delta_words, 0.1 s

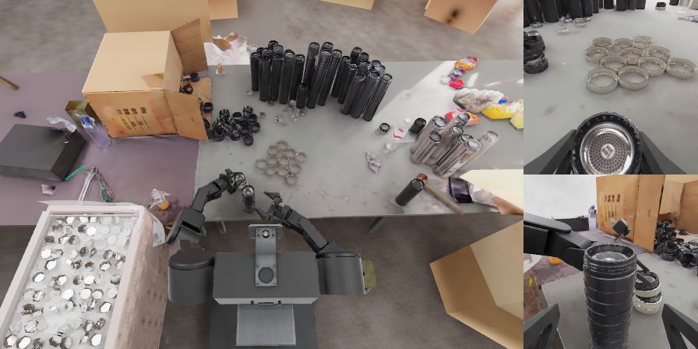R -3 1149 561, -83 0 56, 56 0 83, 87. L -115 1226 733, 71 29 65, 67 0 -74, 51. Camera 1311, 0 85 52, 100 0 0

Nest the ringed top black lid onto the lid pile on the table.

R right 0 open 1 L right 3 down 2 away 4 tipaway 0 close 41
